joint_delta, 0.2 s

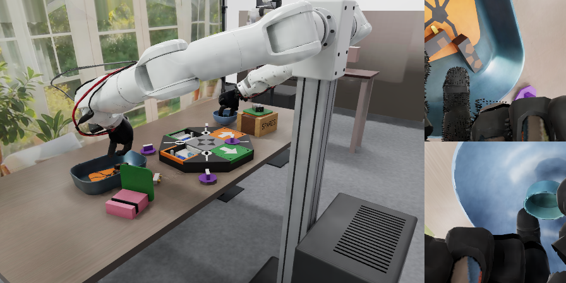R joints -39 -45 17 -43 -72 -27 -22, 579 -357 47, 0 0 -100, -87 -49 0, 25, tips -8 -136 194, 3 -157 187, 0 -131 118, 8 -123 102, 20 -127 101. L joints 21 -36 1 -55 113 -25 56, 528 364 104, 25 34 -91, 32 -91 -25, 24, tips -28 144 189, -13 165 183, -19 132 96, -3 134 89, 8 132 78. Camera -325 938 550, 56 -73 -38, -79 -61 0

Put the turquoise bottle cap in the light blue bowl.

R498495498509498502495475t500500500i500500500r500500500l500500500 L500500500500500500500502t500500500i500500500
